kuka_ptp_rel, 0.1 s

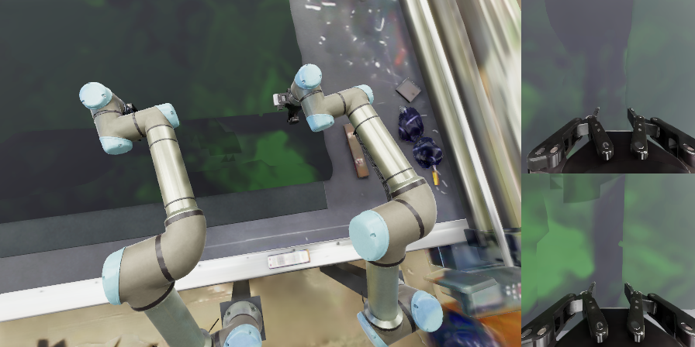R joints 102 -37 46 -105 -91 103, 802 4 99, 10 0 -100, 100 0 10, 61. L joints 103 -36 46 -105 -92 103, 801 616 94, 9 0 -100, 100 1 9, 60. Camera 372 266 1057, 19 -11 -98, -14 -99 8

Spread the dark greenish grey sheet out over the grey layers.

R: PTP_REL {A1 -0.24, A2 2.15, A3 -3.98, A4 1.52, A5 0.00, A6 -0.48}
R: GRIP(60.8)
L: PTP_REL {A1 -0.28, A2 2.01, A3 -3.77, A4 1.39, A5 0.18, A6 -0.04}
L: GRIP(60.5)
